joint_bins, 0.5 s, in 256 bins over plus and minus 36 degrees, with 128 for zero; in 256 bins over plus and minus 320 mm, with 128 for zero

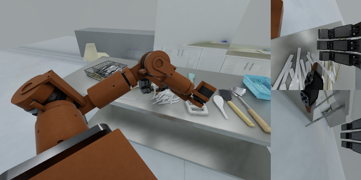R joints 109 -81 -140 -45 -98 95 148, 501 -437 -225, 58 13 -80, -15 99 5, 114, tips -129 -30 147, -227 -163 111, -203 -195 108, -176 -221 95. L joints -25 104 -123 59 -78 -132 70, 545 488 63, -7 4 -100, -75 65 8, 15, tips -133 68 121, -117 89 116, -87 109 116, -64 133 105. Torso joints 385. Base. Head 53 35. Camera 57 44 513, 50 65 -57, 80 -60 0

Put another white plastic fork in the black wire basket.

128 128 128 128 128 128 128 255 128 128 128 128 128 128 128 128 128 128 128 128 115 104 136 136 147 151 140 30 128 128 128 128 128 128 128 128 128 128 128 128 128 128 128 128 128 128
